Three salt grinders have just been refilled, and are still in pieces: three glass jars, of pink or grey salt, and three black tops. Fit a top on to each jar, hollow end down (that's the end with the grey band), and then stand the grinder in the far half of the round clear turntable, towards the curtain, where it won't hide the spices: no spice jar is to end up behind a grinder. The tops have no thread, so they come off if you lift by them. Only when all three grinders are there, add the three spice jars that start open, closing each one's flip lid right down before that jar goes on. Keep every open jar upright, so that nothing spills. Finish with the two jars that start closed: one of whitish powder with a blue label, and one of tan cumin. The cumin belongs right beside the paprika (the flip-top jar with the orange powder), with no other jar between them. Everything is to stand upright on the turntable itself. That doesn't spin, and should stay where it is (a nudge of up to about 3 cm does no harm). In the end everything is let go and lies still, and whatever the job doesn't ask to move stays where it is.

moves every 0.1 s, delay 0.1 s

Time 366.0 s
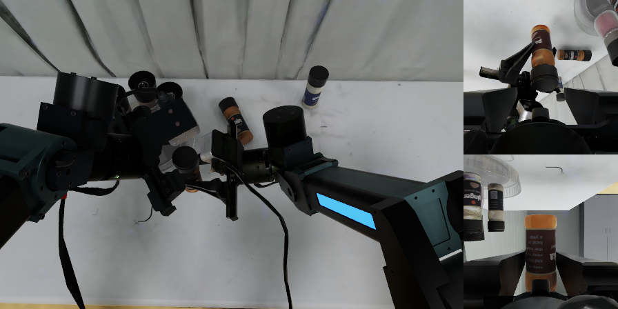C564 R477645309404526501499499400037 L480623306555579529458496591064

L505489503500522505500
L504490503500523505500
L504491503499523505500
L504496503500520505500
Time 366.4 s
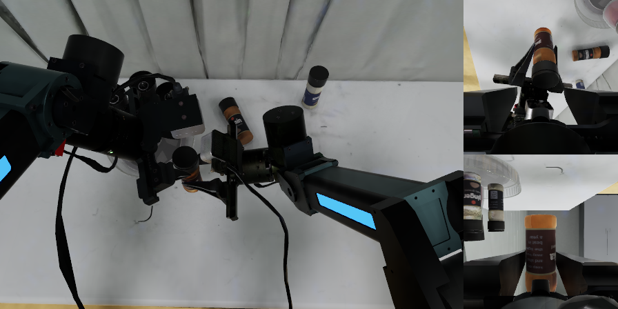C564 R477645309404526501499499400037 L480622307553584509483500599064

L504499502500517504500
L504504503502511502500
L504507504503507500500
L505506506505504499500
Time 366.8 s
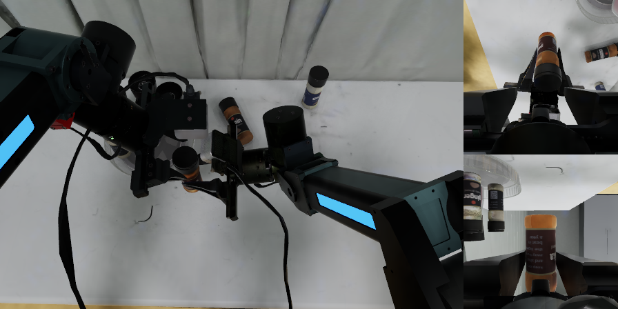C564 R477645309404526501499499400037 L480624305550587498498504600064

L505505508505503499500
L505502508505502499500
L505502508505502499500
R500498501 L505503508505501499500
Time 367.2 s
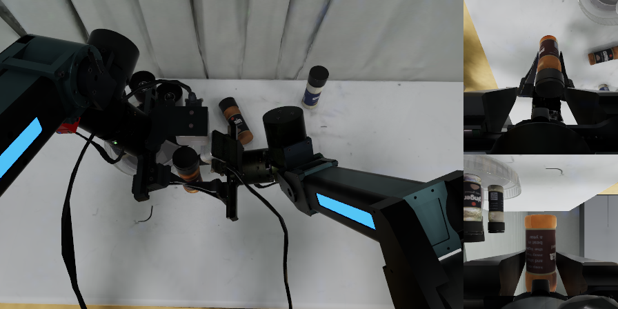C564 R478645309404527501499499400037 L480627305550587497499504600064

R499498500 L504504509505501498500
R499498500 L504502509505501498500
R500498500 L505499508505501498460
L505497508505501498460
